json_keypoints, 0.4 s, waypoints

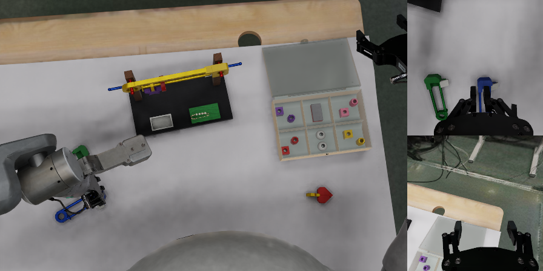R 468 -326 246, 80 24 -55, 29 -96 0, 69. L 264 206 78, 5 -10 -99, -92 -38 -1, 11. Camera 133 11 1190, 19 -2 -98, -8 -100 0
{"right": {"points": [372.0, -354.9, 312.3, 454.9, -282.8, 246.5, 480.8, -368.4, 246.0]}, "left": {"points": [258.3, 218.0, 197.5, 249.5, 200.1, 78.1, 278.2, 211.9, 78.3]}}

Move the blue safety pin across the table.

{"left": {"points": [244.5, 240.7, 197.5, 236.1, 223.1, 78.2, 263.4, 235.5, 78.2]}}
